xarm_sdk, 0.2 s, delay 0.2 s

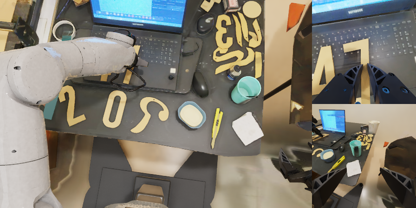R 256 -429 179, 76 27 -58, 34 -94 1, 89. L 523 135 59, 29 -4 -96, -14 -99 0, 20. Camera 157 -7 998, 22 3 -97, 14 -99 0
right.set_servo_cartesian([255.8, -428.9, 179.5, 179.4, -54.3, 20.4])
right.set_gripper_position(844)
left.set_servo_cartesian([523.0, 135.4, 58.6, -179.8, -17.0, -8.1])
left.set_gripper_position(192)

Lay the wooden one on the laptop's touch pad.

left.set_servo_cartesian([522.8, 133.3, 57.0, -180.1, -17.1, -8.1])
left.set_gripper_position(0)
